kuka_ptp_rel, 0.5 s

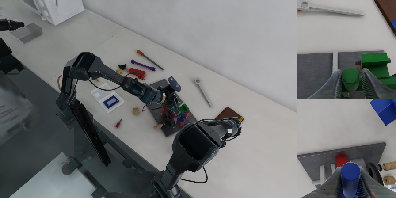R joints -12 101 -54 38 60 80, 289 -242 100, 3 52 -85, -92 34 17, 17. L joints -56 118 -83 52 35 -77, 340 -98 134, 66 -25 -70, -35 -94 1, 26. Camera -153 -356 907, 44 39 -81, 67 -75 0

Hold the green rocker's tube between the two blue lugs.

R: PTP_REL {A1 1.93, A2 0.33, A3 -0.61, A4 0.54, A5 -0.69, A6 1.49}
R: GRIP(0.0)
L: GRIP(26.5)
